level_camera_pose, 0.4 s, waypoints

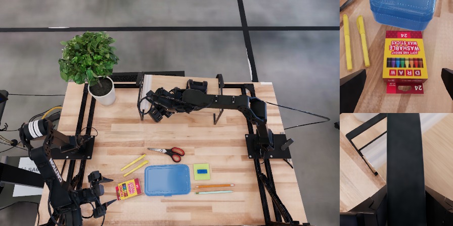R -37 856 446, -45 78 43, 69 0 72, 28. L -243 966 75, 71 67 22, 30 0 -95, 79. Camera 1051, 1 91 42, 100 -1 0
R491714361455578543569500572028 L439742269571567522530500405079

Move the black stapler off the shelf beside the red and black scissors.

R494716346447578534554500584010 L439742269571567522530499405080
